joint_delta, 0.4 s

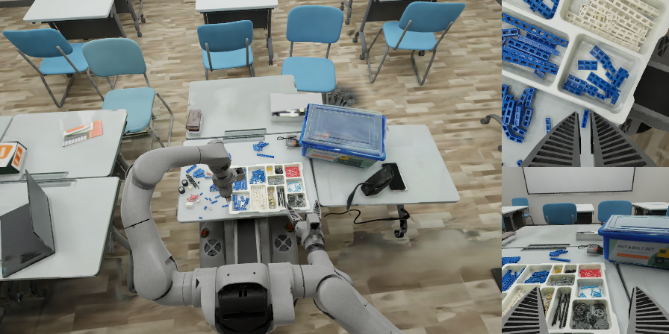R joints -167 -43 22 -164 40 -8 -35, 362 -249 158, 93 2 -37, 2 -100 -3, 119. L joints -34 17 130 -97 -105 59 -11, 453 79 62, -1 0 -100, -92 -38 1, 15. Camera -129 -33 1271, 53 -1 -85, -5 -100 -3

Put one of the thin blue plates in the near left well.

L501525531535602481399501
